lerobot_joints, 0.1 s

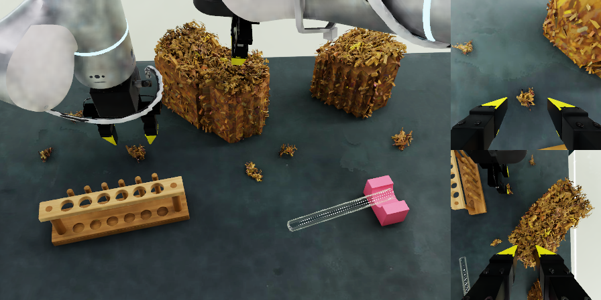R joints 37 -63 -7 70 -35 20 -41, 742 8 208, 12 13 -98, 99 1 12, 25. L joints -18 -47 24 85 38 41 -25, 677 218 58, 13 0 -99, 2 -100 1, 60. Camera 90 17 692, 66 2 -75, 0 -100 -3
{"right_j1.pos": 37.1, "right_j2.pos": -62.5, "right_j3.pos": -7.0, "right_j4.pos": 69.8, "right_j5.pos": -34.5, "right_j6.pos": 20.4, "right_j7.pos": -40.7, "right_grip.pos": 30, "left_j1.pos": -18.2, "left_j2.pos": -47.2, "left_j3.pos": 24.4, "left_j4.pos": 85.1, "left_j5.pos": 37.7, "left_j6.pos": 40.9, "left_j7.pos": -25.3, "left_grip.pos": 71}

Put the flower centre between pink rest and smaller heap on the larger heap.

{"right_j1.pos": 36.3, "right_j2.pos": -62.9, "right_j3.pos": -7.4, "right_j4.pos": 71.6, "right_j5.pos": -35.1, "right_j6.pos": 22.4, "right_j7.pos": -40.1, "right_grip.pos": 0, "left_j1.pos": -16.5, "left_j2.pos": -49.2, "left_j3.pos": 24.6, "left_j4.pos": 85.0, "left_j5.pos": 38.1, "left_j6.pos": 43.0, "left_j7.pos": -25.6, "left_grip.pos": 72}
